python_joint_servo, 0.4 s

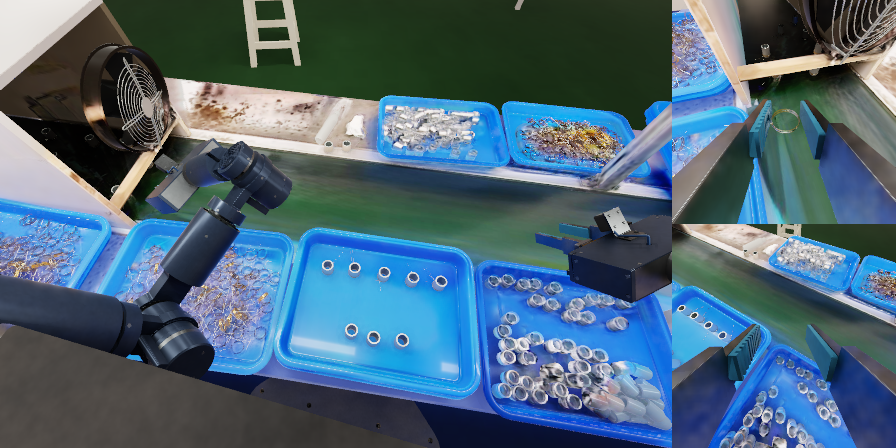R joints 151 -43 23 131 46 -69 -137, 499 -267 221, 57 43 -70, 60 -80 0, 43. L joints -104 -112 112 -90 72 111 -80, 503 497 113, 15 78 -61, 98 -19 1, 27. Torso joints 542. Base. Head 14 57. Camera 152 21 672, 52 12 -85, 25 -97 1
right.servo_j([2.644, -0.747, 0.407, 2.280, 0.809, -1.200, -2.392])
right.gripper.move(0.043)
left.servo_j([-1.807, -1.959, 1.959, -1.570, 1.264, 1.935, -1.391])
left.gripper.move(0.027)
torso.move(0.542)
base.move(0.000, 0.000, 0.000)
head.move(0.251, 1.001)

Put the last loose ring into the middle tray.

left.servo_j([-1.475, -1.972, 2.202, -1.927, 1.318, 1.992, -1.293])
left.gripper.move(0.021)
